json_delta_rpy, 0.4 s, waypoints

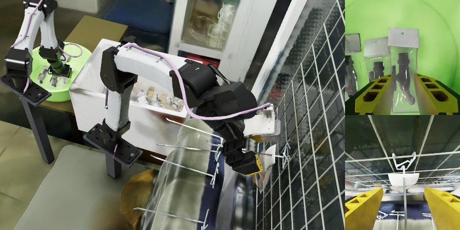R 7 -673 697, 27 -76 -59, -94 -33 -1, 80. L 324 387 72, 35 11 -93, 44 -90 5, 34. Camera -490 -666 1300, 59 28 -76, 54 -83 12

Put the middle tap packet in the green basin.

{"right": {"position": {"x": 2.4, "y": -17.2, "z": -1.1}, "rotation": {"roll": 0.5, "pitch": 0.1, "yaw": -1.3}, "grip": 0.84}, "left": {"position": {"x": 1.3, "y": -2.3, "z": -16.1}, "rotation": {"roll": 0.1, "pitch": -0.6, "yaw": 0.0}, "grip": 0.30}}
